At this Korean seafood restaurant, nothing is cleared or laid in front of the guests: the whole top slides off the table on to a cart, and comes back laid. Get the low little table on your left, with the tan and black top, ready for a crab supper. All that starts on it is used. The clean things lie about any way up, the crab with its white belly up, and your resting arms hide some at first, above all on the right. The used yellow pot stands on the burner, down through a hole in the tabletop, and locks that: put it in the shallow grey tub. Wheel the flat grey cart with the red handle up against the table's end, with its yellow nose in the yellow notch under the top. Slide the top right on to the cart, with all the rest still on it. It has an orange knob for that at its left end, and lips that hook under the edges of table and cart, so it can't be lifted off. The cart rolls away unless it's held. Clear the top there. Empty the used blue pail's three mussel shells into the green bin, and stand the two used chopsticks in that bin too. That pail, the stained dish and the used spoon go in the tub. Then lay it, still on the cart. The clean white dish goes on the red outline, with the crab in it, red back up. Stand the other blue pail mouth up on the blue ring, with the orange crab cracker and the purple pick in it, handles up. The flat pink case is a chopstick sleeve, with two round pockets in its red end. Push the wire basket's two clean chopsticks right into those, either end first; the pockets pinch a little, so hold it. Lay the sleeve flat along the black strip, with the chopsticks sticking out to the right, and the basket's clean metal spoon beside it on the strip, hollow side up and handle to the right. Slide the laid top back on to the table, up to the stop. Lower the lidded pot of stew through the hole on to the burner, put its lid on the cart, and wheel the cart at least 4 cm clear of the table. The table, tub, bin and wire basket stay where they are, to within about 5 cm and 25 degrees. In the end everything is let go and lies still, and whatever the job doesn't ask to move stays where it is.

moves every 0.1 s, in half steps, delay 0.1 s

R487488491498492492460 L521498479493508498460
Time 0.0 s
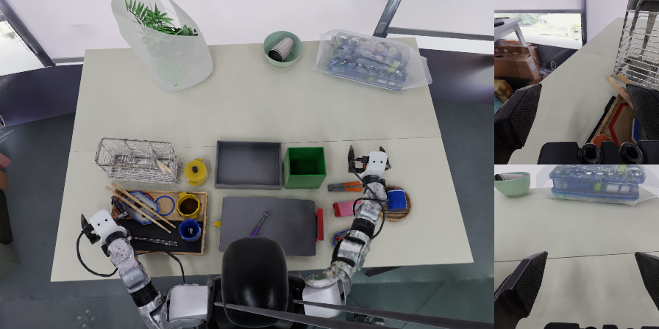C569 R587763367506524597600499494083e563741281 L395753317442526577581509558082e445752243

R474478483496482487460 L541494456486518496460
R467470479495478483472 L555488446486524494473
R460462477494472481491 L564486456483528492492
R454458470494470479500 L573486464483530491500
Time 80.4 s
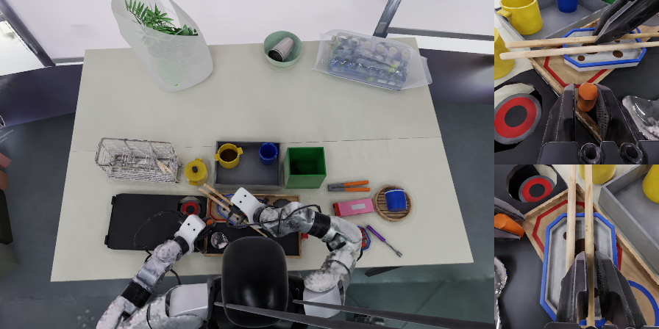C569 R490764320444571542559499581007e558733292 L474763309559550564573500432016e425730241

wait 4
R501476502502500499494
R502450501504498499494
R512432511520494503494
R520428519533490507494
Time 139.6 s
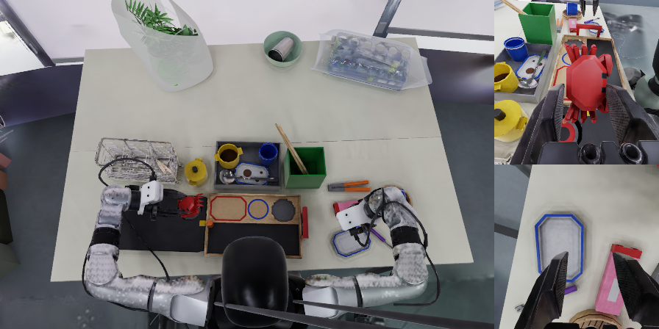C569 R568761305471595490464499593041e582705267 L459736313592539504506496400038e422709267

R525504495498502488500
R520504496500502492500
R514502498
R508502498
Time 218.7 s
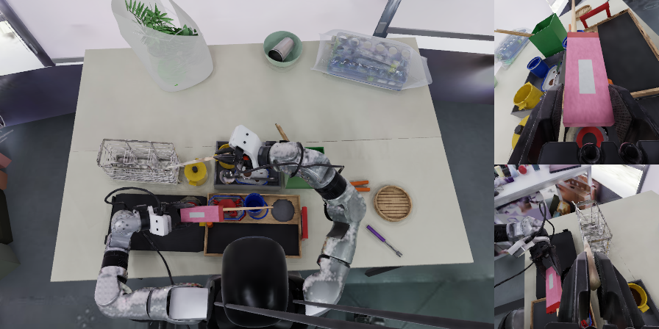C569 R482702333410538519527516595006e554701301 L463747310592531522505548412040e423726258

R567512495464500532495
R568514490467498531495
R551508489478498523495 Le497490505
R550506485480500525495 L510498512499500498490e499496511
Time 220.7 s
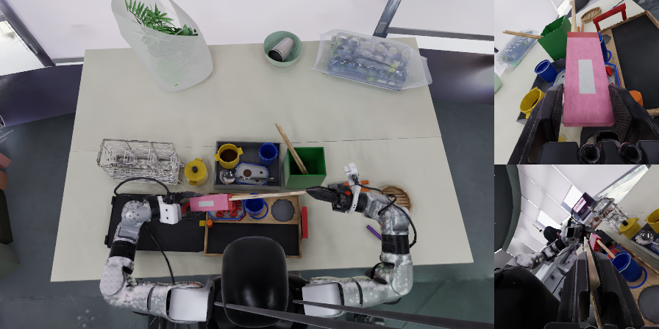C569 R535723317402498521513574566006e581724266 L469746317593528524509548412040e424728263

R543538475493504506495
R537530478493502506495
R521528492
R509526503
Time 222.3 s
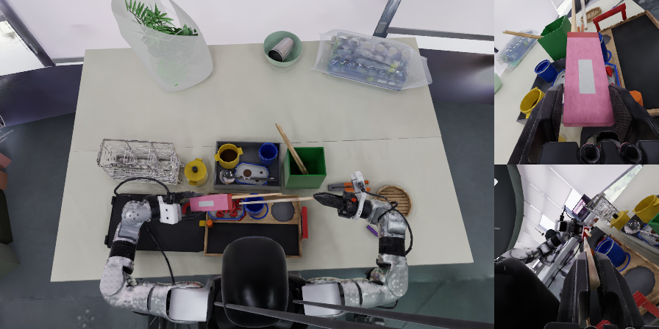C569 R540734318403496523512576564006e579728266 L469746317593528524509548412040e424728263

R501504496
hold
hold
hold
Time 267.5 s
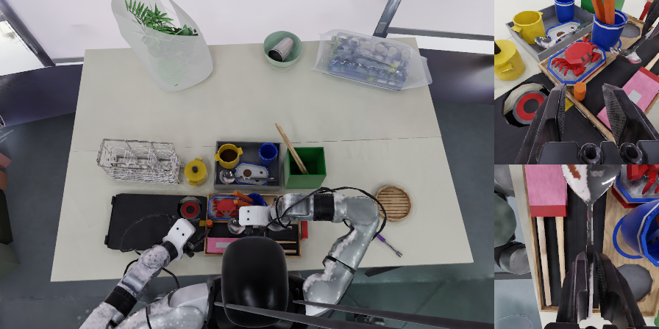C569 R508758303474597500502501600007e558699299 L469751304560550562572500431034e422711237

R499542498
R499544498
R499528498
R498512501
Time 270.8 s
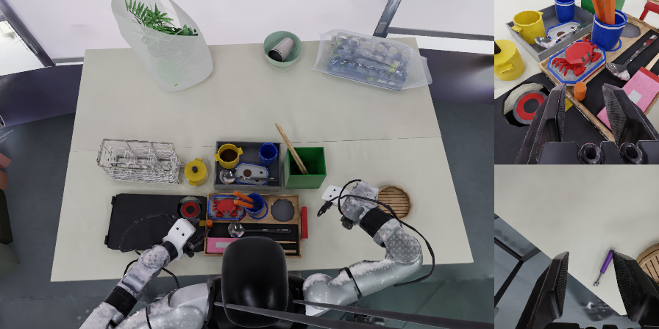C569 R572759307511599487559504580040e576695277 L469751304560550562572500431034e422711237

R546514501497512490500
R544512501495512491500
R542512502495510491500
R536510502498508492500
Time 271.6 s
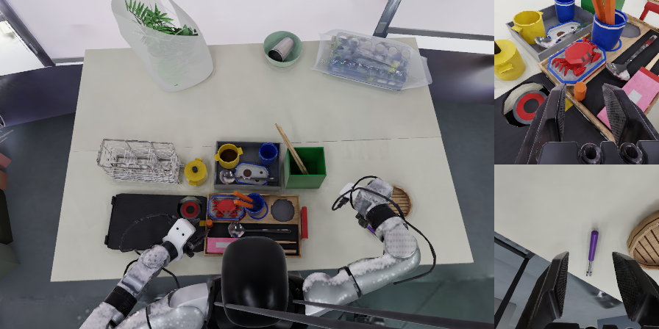C569 R583762308516597483567502574040e576697279 L469751304560550562572500431034e422711237

R522506498498506494500
R522506498498504494500
R516504497
R512504498
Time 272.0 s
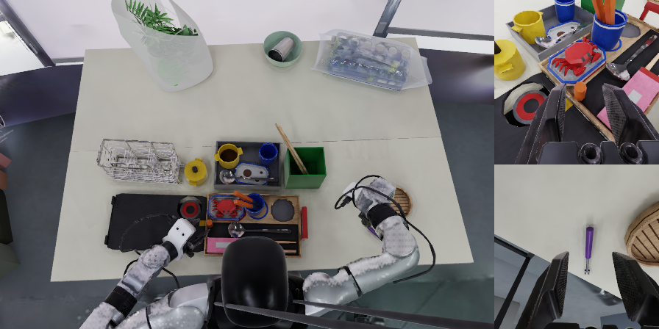C569 R585763308517597482569501572040e576698279 L469751304560550562572500431034e422711237

R508502498
R508502498
R507502496
R507502496
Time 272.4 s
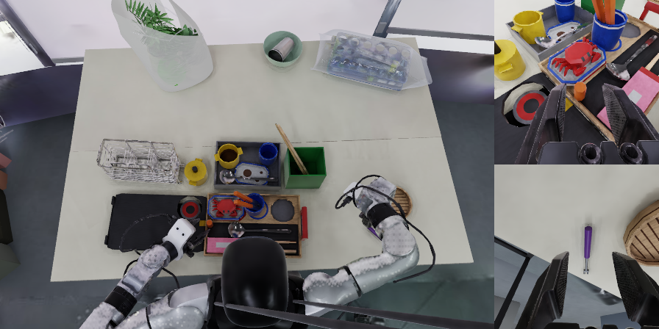C569 R586763308518597482569501572040e576698279 L469751304560550562572500431034e422711237

R505502496
R504500499
R504500499
hold
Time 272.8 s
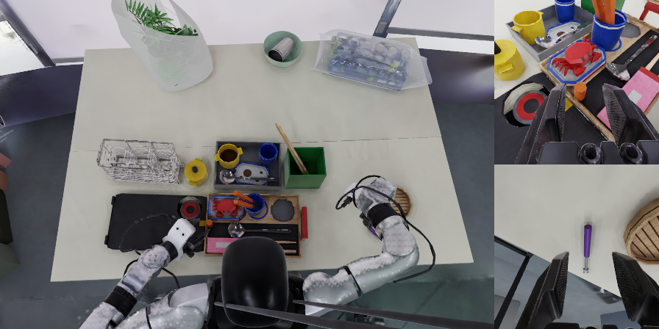C569 R586763308519597482569500572040e576698279 L469751304560550562572500431034e422711237

hold
hold
R505522494500500500495
R509540489500500500495
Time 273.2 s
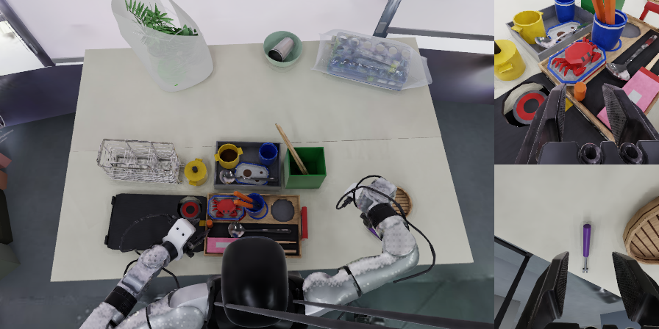C569 R587764307520596481569500572038e576699279 L469751304560550562572500431034e422711237

R505544490
R498536499
R496528501
R496524501
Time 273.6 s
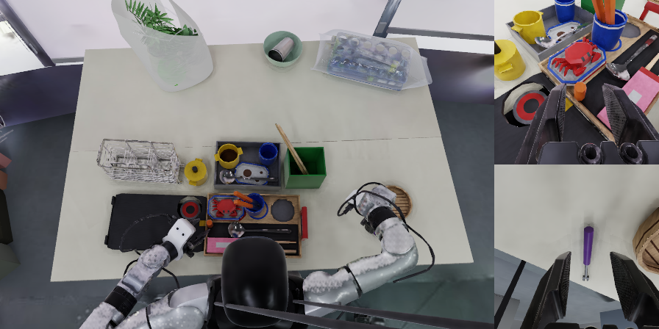C569 R589771305520596481569500572036e577701280 L469751304560550562572500431034e422711237

R496520501
R496518501
R496516501
R496516501
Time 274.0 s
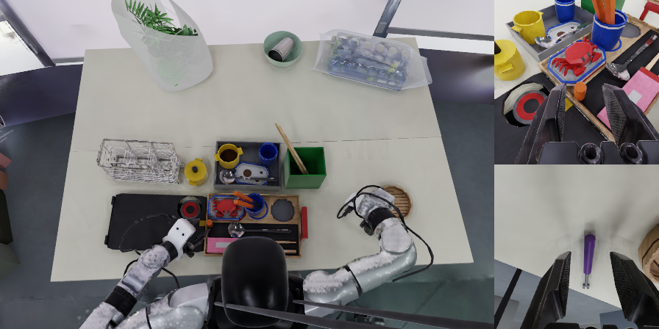C569 R590775305520596481569500573036e577703280 L469751304560550562572500431034e422711237

R498516501
R496510501
R494504502
R494502502
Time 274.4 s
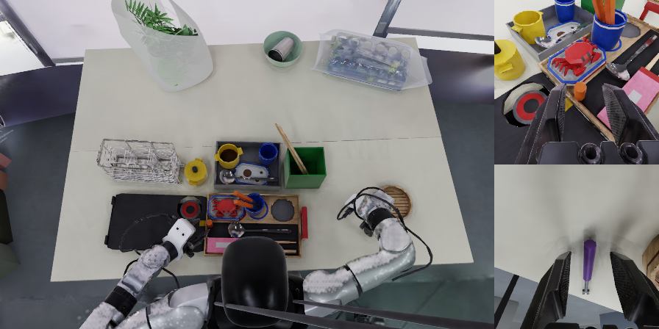C569 R590776305520596482569500573036e577704281 L469751304560550562572500431034e422711237

R494502502499502504465
R494500502499502504465
R494500502501502502480
R496500499501500502492
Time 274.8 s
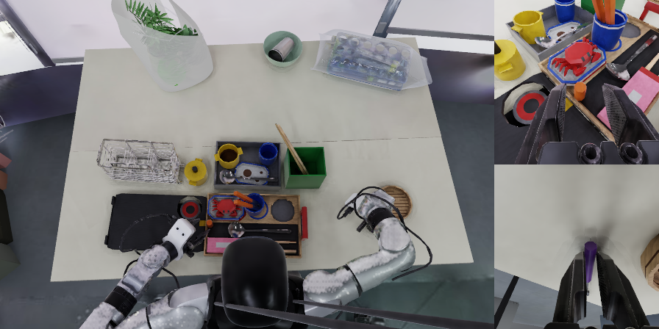C569 R590777305519596482569500572009e577704281 L469751304560550562572500431034e422711237

R496500499501500502492
R496500501501500502492
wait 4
R498474501
R498450501
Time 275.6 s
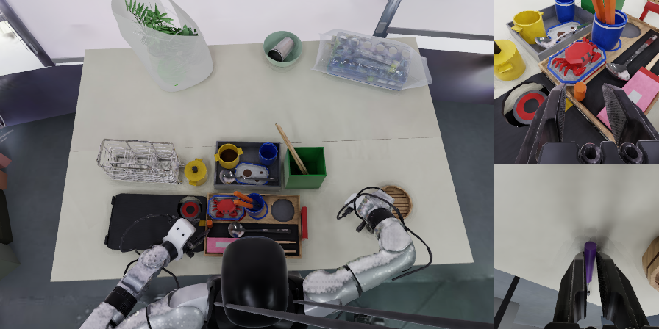C569 R589776305517597482569501572009e577703280 L469751304560550562572500431034e422711237

R472436519507494508492
R447438532513490515492
R433448541518488518492
R435458542518488518492
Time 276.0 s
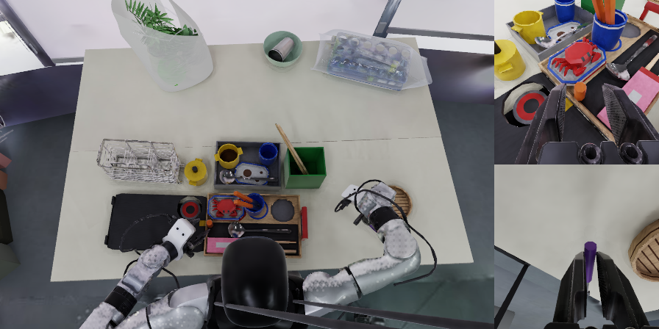C569 R581764311510599491566501575009e577698278 L469751304560550562572500431034e422711237

R435464540516490518492
R457474530512494513492
R452472529513494515492
R445470531515492516492
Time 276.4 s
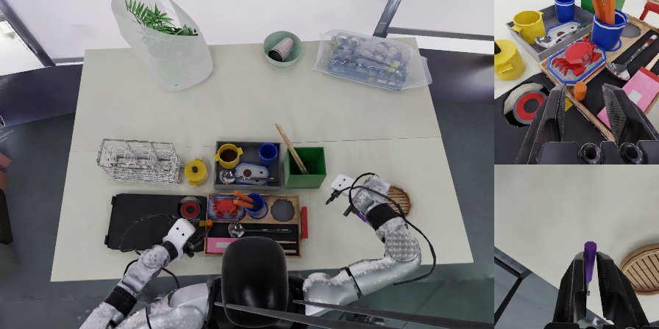C569 R572759316500600498563501578010e576696278 L469751304560550562572500431034e422711237

R432462539518490520492
R452474529514492512492
R450474527514492512492
R440470530515490516492
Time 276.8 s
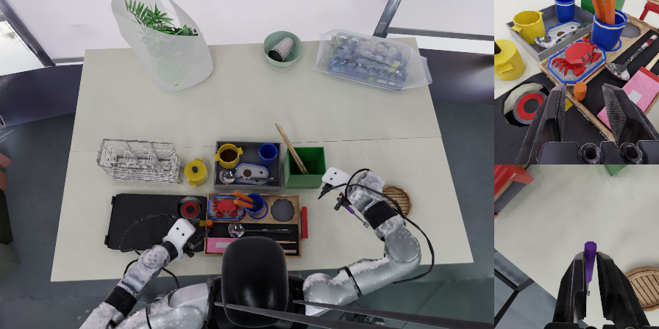C569 R562755321490599506559501581010e576695279 L469751304560550562572500431034e422711237

R427462534519488522492
R447472526513492515492
R444472523513492515492
R437468525516490518492
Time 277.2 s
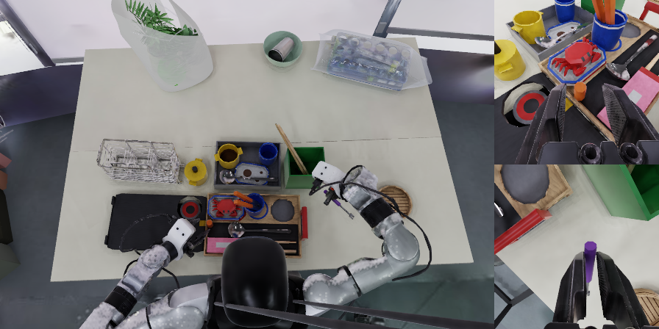C569 R552750325479597512554501584010e575695280 L469751304560550562572500431034e422711237

R425462529519490522492e495508512
R446472520515492514492e497510511
R444466517515490514492
R438458516516490518492
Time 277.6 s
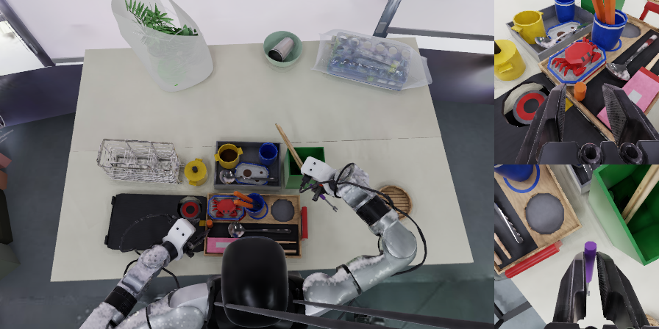C569 R542745328469593518550500587010e574696282 L469751304560550562572500431034e422711237

R424456516517488522492
R443466513513492517492
R429452508516488520492
R408436506521484527492
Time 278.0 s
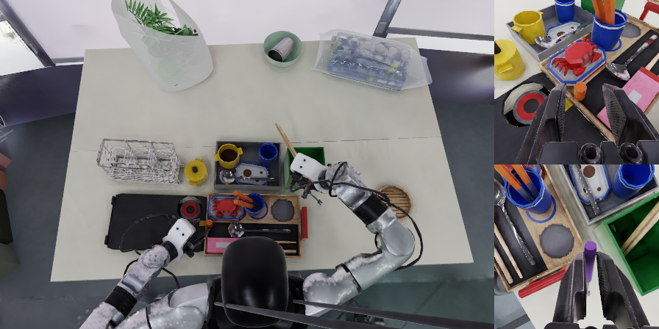C569 R531740329458588523545499589010e573695284 L469751304560550562572500431034e422711237

R399432499520480532492
R410440493517482528492
R420444490516484526492
R420450482516484526492
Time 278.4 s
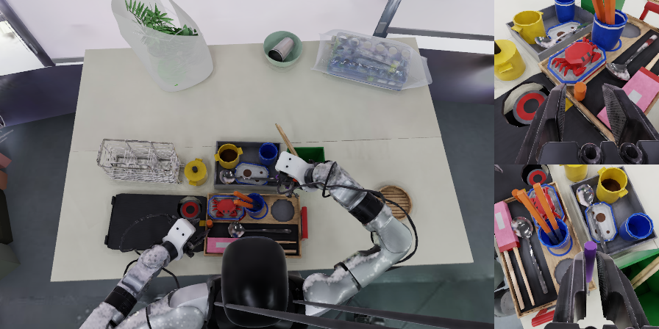C569 R515730328441577525536497593010e571695285 L469751304560550562572500431034e422711237

R424458477516482526492
R429466473514482525492
R453476483511488516492
R460480485508490514492
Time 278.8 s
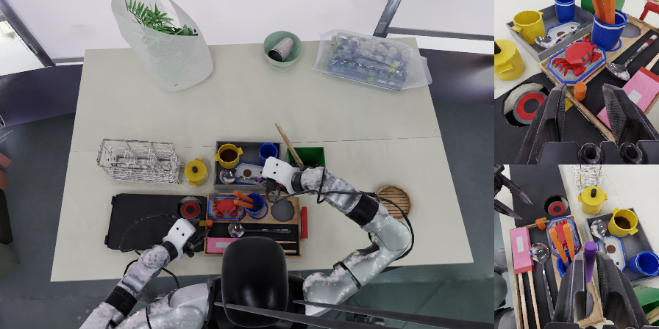C569 R504725324429567524528495596009e571696286 L469751304560550562572500431034e422711237

R464484486508492512492
R464484484508492512492
R471486486507492510492
R476488488505494511492e498514507
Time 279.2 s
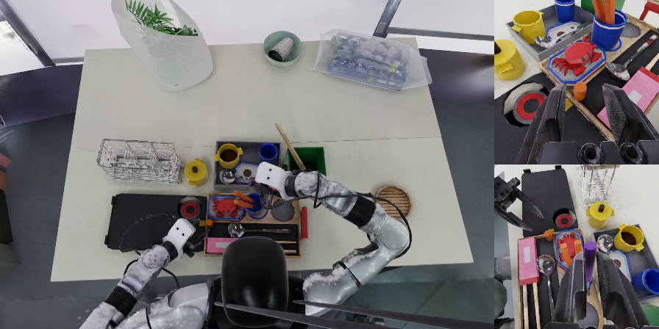C569 R499724322425562523524494597009e571697287 L469751304560550562572500431034e422711237

R479488492505494509492e498514507
R479484492507496508492
R483486492506496507492
R483488492504496507492
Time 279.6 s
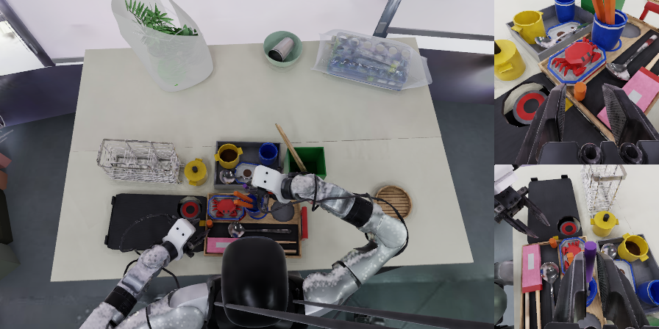C569 R496723320422558522522493597009e570698288 L469751304560550562572500431034e422711237

R484490494504496505492
R489492497
R494492500
R496492501
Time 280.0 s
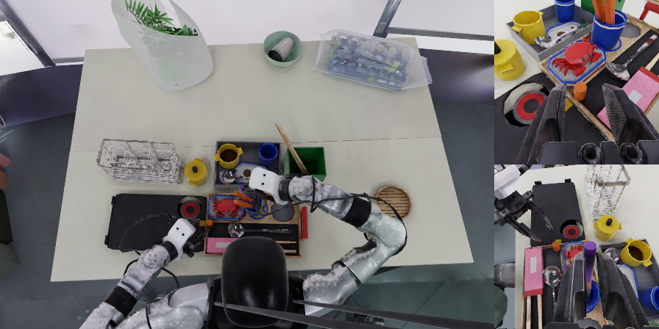C569 R495723319421557521520493598009e570699289 L469751304560550562572500431034e422711237

R496492501
R496492501
R496492501
R498494501
R498496501
hold
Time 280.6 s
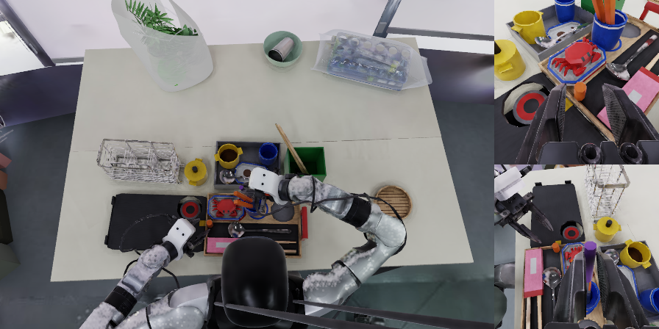C569 R494722319420556521520492598009e570699289 L469751304560550562572500431034e422711237

hold
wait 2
R502526499
R502554501
R511570503
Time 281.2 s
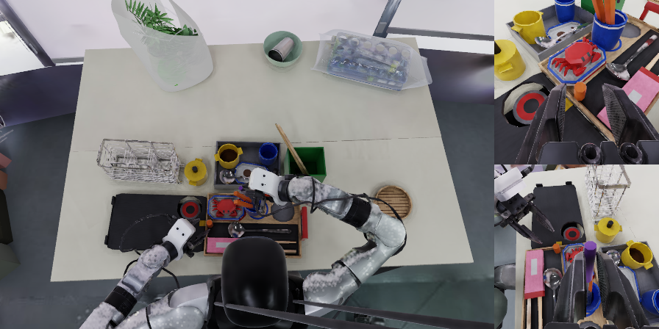C569 R494726319419555520520494598009e571701288 L469751304560550562572500431034e422711237

R518570505
R513542502
R506520500
R504506499502500499514
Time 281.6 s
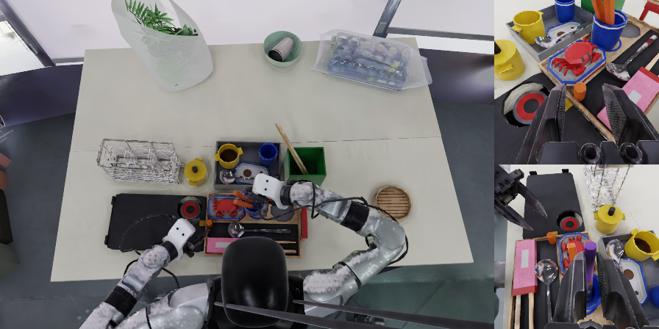C569 R496733320419555522521492597009e572705287 L469751304560550562572500431034e422711237

R504508499501500498511
R504508499501500498507
R504508499
R504506499
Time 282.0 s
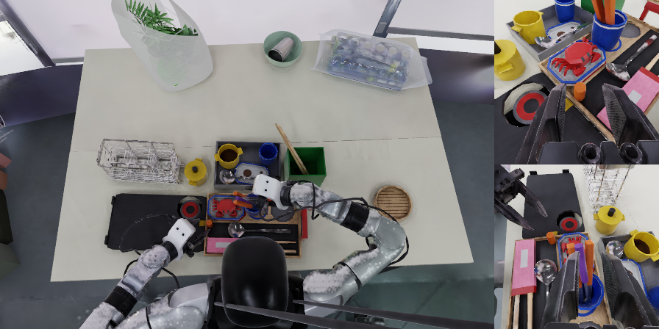C569 R496734320420555522521492597019e573705287 L469751304560550562572500431034e422711237

R502504499
R519490494
R535478490
R554460484
